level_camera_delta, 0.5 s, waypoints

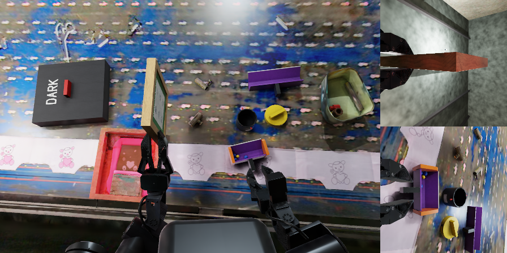R 148 931 120, -15 71 69, 98 0 22, 35. L -162 745 202, 3 -50 87, -100 0 4, 24. Camera 1015, -8 95 29, 100 8 0

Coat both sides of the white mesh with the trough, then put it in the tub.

R492557526500500500506 L500500500500500500476
